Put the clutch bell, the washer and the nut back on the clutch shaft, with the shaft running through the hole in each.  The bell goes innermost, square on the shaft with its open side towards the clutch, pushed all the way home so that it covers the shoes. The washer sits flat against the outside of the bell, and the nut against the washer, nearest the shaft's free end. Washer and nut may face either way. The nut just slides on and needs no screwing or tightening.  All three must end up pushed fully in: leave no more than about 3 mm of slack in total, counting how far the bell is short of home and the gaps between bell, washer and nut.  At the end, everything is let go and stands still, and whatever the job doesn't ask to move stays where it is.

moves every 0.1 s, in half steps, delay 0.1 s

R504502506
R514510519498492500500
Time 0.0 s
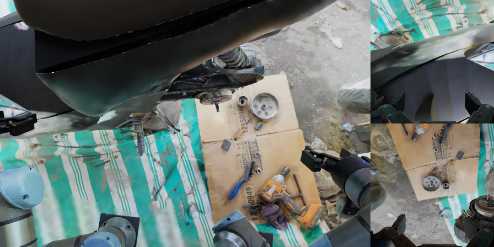C578 R588662263506588548400502510088 L386666287507588548401502511087

R527524538496484498500
R541538561496476498500
R553556580496470498500
R560574595494464499500
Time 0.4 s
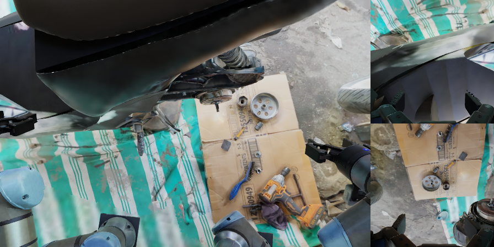C578 R593667271502589546400503499088 L386666287507588548401502511087

R563596607494458499500
R560618615494454499500
R554642620496450500500
R546662619496448500500
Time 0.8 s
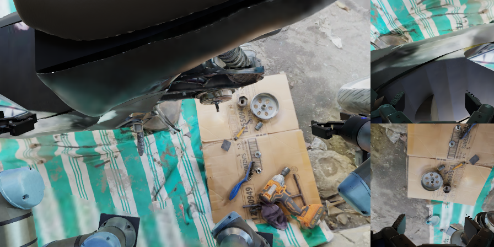C578 R605686290491590542404503472088 L386666287507588548401502511087

R535680613498446500500
R521696607498446500500
R506706596500448502500
R493712581500450502500
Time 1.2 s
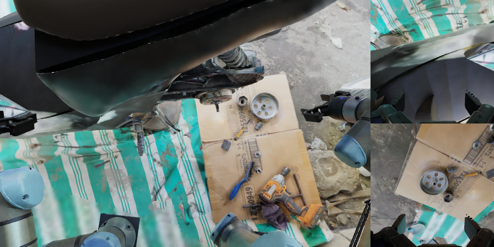C578 R611720311477591535419502441088 L386666287507588548401502511087

R479708566502452504500
R470698549502454504500
R465682535502460504500
R464662523502466502500
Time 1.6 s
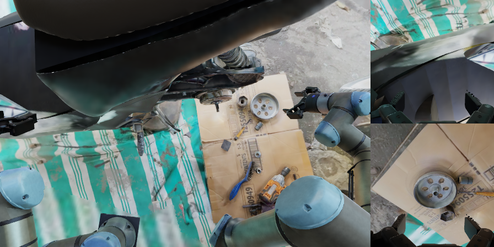C578 R607758322466590527440502420088 L386666287507588548401502511087

R465634515502472502500
R472600506502480504500
R482560503502488502500
R492526501
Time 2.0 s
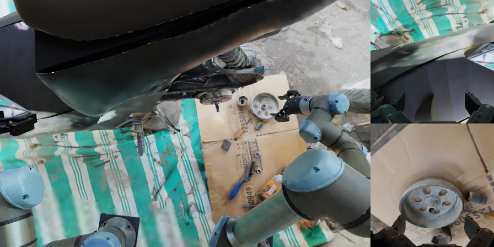C578 R601781325460589522454502411088 L386666287507588548401502511087

R496506502
hold
hold
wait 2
R496510504500500500464
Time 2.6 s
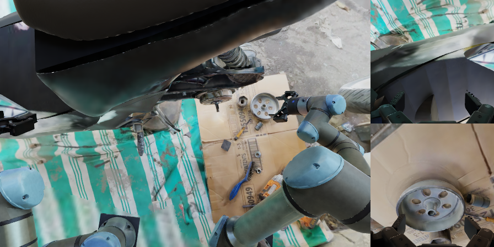C578 R601783325460589522456502410088 L386666287507588548401502511087

R491520509502500498464
R489528513502500496466
R487528511502500496483
R489528511502500496500
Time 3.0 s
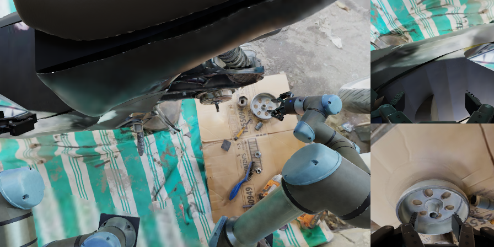C578 R599787327462589523456504410053 L386666287507588548401502511087

R489526509502500498488
R487530507500500500488
R486530505498500500489
R487530507
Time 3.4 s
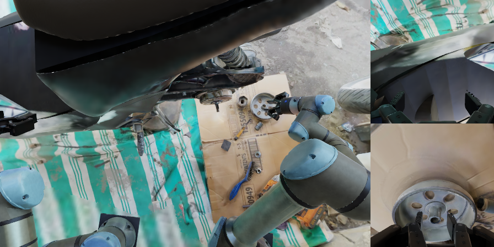C578 R597792328463590523456505411040 L386666287507588548401502511087

R489528507
R492518505
R496508502500500500460
R500500500502500500460
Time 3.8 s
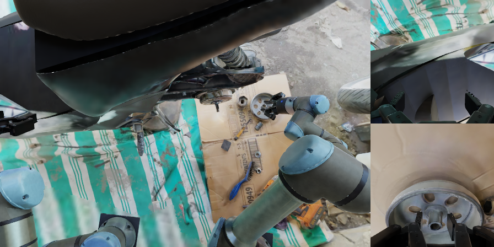C578 R595796329463590523456505411039 L386666287507588548401502511087

R500500500502500500462
R500500500500500500478
R500500500500500500478
R500500500500500500478
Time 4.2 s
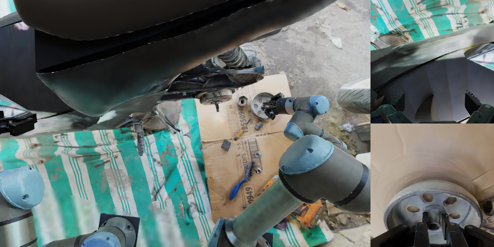C578 R595796329463590523456505411023 L386666287507588548401502511087

hold
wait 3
R502488500
R506476498
R508466497
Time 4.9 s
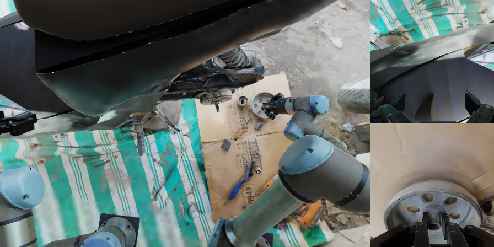C578 R595795329463590523456505411023 L386666287507588548401502511087

R508464497
R508464497
R508464497
R508464499
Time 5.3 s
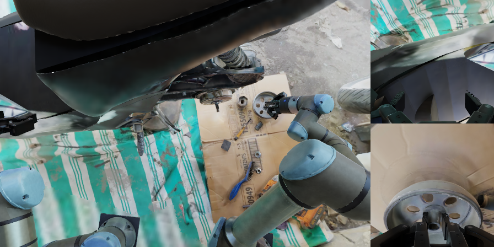C578 R596790328463590523456505411023 L386666287507588548401502511087

R508466499
R506476500
R504486502
R502494502
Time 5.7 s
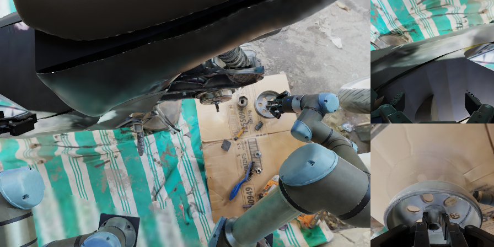C578 R597785328463590523456505411023 L386666287507588548401502511087

R502496502
R502496502
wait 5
R500498500498500502490
R496498496494500502490
R491498489491500507490
R484496479485500509490
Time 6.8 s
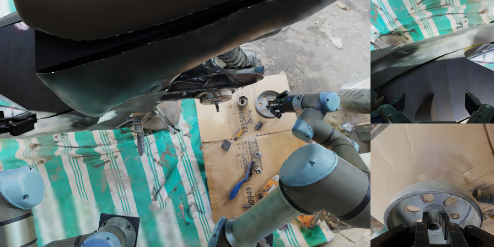C578 R597785328462590522456503410023 L386666287507588548401502511087

R478492474481502512490
R473486466477502512490
R469482460473502514490
R466476455469500519490
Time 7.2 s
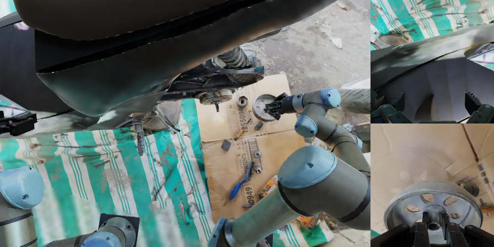C578 R593783322455589511455488412023 L386666287507588548401502511087

R462468449465502519490
R459460443463502519490
R457450439461502519490
R455442438462500521490
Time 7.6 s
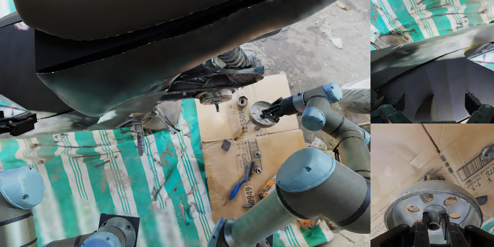C578 R586776313445583492457463417023 L386666287507588548401502511087

R455432438460500521490
R455424436459500519490
R457418437459500519490
R459414437461500517490
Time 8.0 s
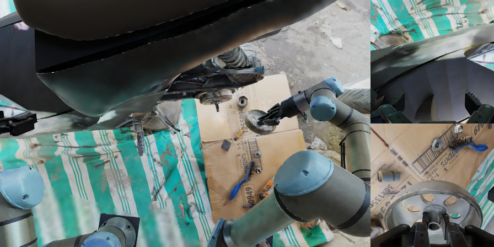C578 R578764301434570472463438430023 L386666287507588548401502511087

R461412443463498517490
R463412445465498517490
R468414452469498515490
R472420456473500512490
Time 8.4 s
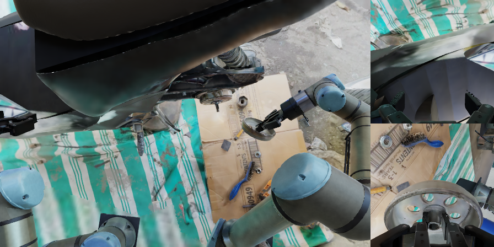C578 R571747291427554458472420446023 L386666287507588548401502511087

R477428464477498510490
R481442469479498510490
R486456479485498507490
R491474487490500505490
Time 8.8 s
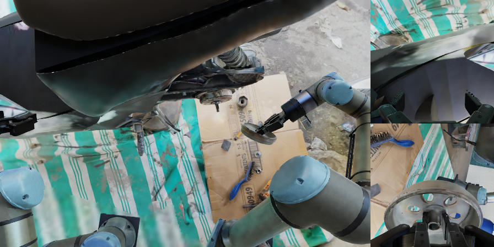C578 R567735285425543450478412458023 L386666287507588548401502511087

R495488492
R498496498
hold
hold
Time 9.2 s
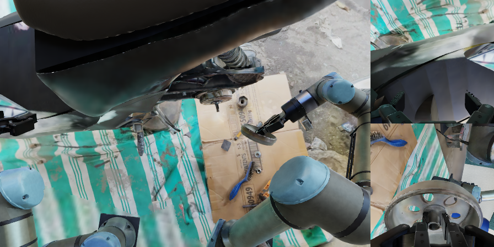C578 R567732284424540449479411461023 L386666287507588548401502511087

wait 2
L509498493500502502500
L534492477497504506500
L564484451495510514500
L580478425496514520500
L577476407500516526500
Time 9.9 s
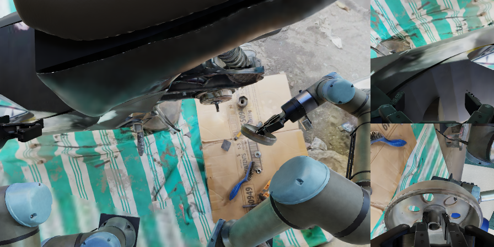C578 R567732283424540449479410461023 L394664281504589546401497515087

L560480401502518526500
L538484407506518526500
L517490420508516523500
L503494442510512519500
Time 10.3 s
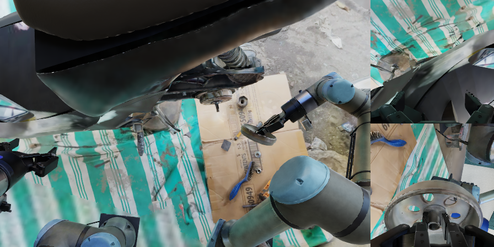C578 R567732283424540449479410461023 L404661264494588548405480526087

L497498466507508511500
L497500486502504504500
hold
hold
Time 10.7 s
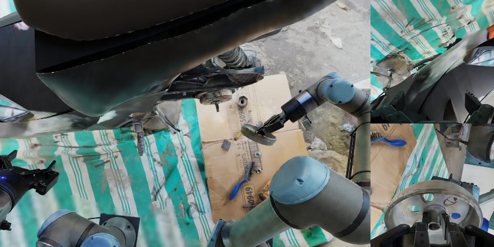C578 R567732283424540449479410461023 L403660258491585551408473529087

hold
hold
L522504504500508498500
L575518512497530492500
L647536512495562484500
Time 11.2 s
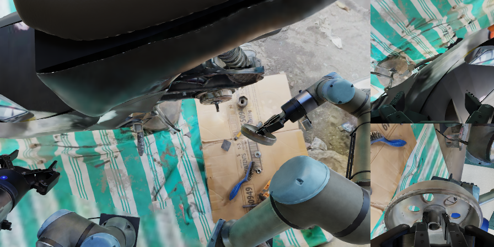C578 R567732283424540449479410461023 L406661258493586551409474533087

L706546497494588478500
L740546468496604474500
L740538436498608474500
L711528412498602474500
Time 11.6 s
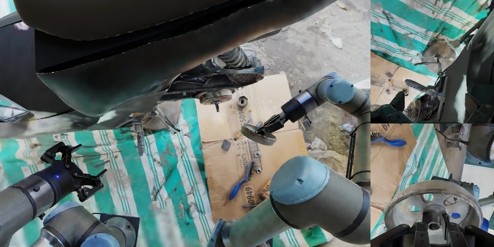C578 R567732283424540449479410461023 L444668256532585541438486577087

L661518410498584478500
L599508434499554484500
L542504468500524494500
L509502491
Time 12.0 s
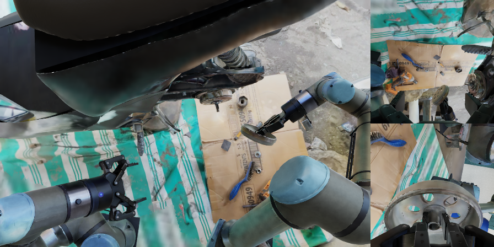C578 R567732283424540449479410461023 L471671242558580519479492597087

hold
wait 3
L506500505502502500500
L530500522504506500500
L564502543508512499500
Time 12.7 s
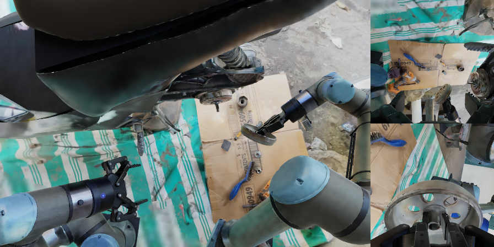C578 R567732283424540449479410461023 L472671242558579518481492598087

L600508564512518501500
L627516578516524501500
L650532588518528503500
L666550593518530503500
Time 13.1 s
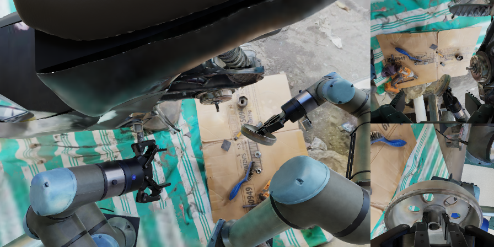C578 R567732283424540449479410461023 L491673254560578517493484598087

L676570590520532502500
L676592586522534500500
L671610574522534500500
L660622561520532500500
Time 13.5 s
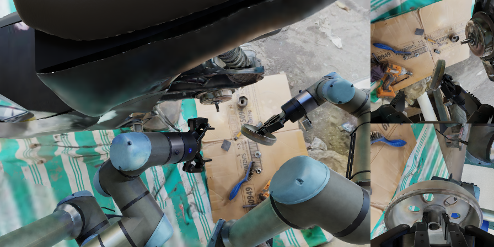C578 R567732283424540449479410461023 L523686270563576515513470595087

L642626546520530500500
L617622534518526501500
L592610524514522501500
L567586514510516499500
